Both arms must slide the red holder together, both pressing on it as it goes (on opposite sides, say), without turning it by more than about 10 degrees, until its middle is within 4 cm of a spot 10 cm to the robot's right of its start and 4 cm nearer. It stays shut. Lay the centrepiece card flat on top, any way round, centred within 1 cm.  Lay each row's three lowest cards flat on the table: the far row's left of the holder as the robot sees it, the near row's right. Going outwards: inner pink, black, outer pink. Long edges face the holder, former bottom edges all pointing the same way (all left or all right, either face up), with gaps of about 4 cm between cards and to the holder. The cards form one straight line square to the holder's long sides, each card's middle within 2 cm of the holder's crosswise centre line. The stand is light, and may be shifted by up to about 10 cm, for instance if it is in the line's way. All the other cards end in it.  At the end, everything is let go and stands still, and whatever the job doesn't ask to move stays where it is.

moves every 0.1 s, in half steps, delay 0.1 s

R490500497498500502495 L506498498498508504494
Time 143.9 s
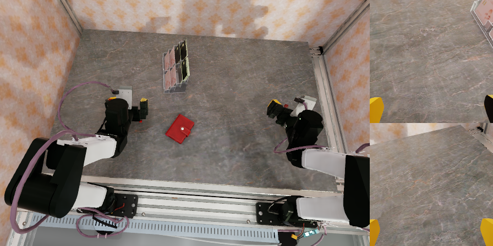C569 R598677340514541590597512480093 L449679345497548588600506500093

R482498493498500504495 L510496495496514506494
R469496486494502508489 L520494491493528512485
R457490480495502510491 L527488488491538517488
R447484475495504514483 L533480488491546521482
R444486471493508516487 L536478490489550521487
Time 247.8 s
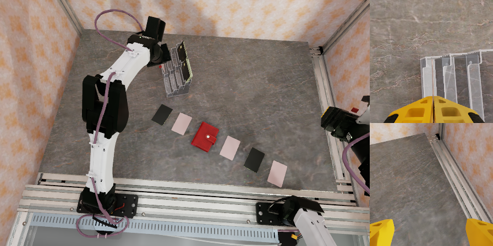C569 R609627307528559576594500466066 L477674394508584554597480517000

L503484510508498496500
L502504508
L504510508
L504506506
L502504506
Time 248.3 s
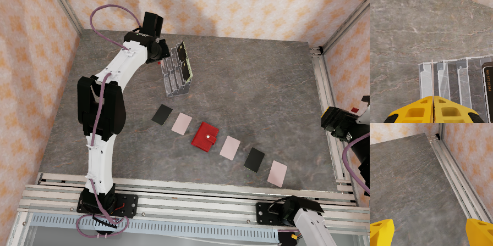C569 R609627307528559576594500466066 L476672395509582556596478517000

L502506504
L502506502
L500508500
L500508498
L500508498
L500508498
L501494478
L504478456498502500500
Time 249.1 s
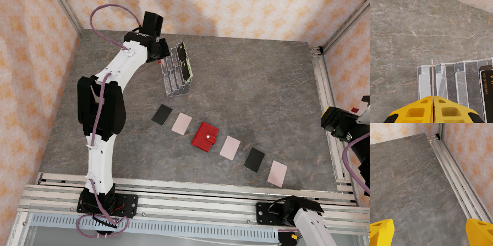C569 R609627307528559576594500466066 L477672395509582557596477517000

L508466419496508494500
L519434403503514488500
L530426388507522480500
L542436386509528473500
L549460379506534470500
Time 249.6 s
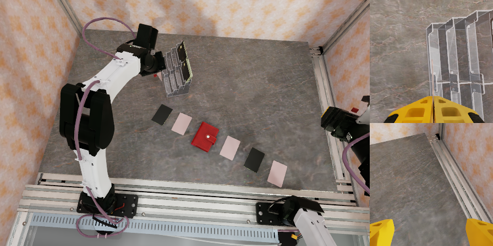C569 R609627307528559576594500466066 L475670374517585550595473514000

L553476375502538470500
L545484379502542468500
L538480388504544466500
L513484415504546464500
L493490438504548464500
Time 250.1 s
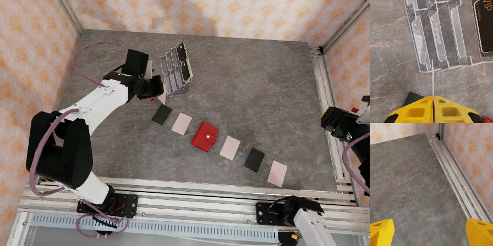C569 R609627307528559576594500466066 L480672348542581540589455497000

L457500476504548462500
L441510491502550462500
L434522500498554462500
L430536502492556462500
L446540497494552464500
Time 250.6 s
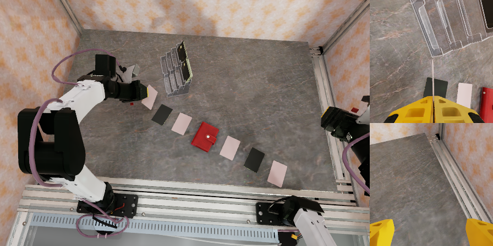C569 R609627307528559576594500466066 L463678350565571527576438481000

L461544488496548466500
L490544472497536474500
L508542471497526480500
L517518473497516484500
L517504479495512486500
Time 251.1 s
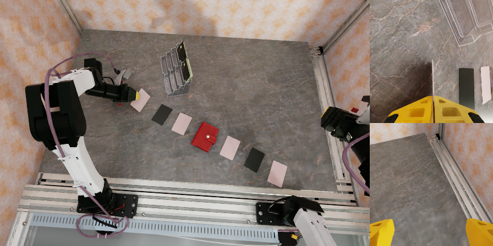C569 R609627307528559576594500466066 L456687351575564516565432467000

L513502481493508488500
L513502479489506489500
L511502481489504491500
L511502481489504491500
L509502483490504493500
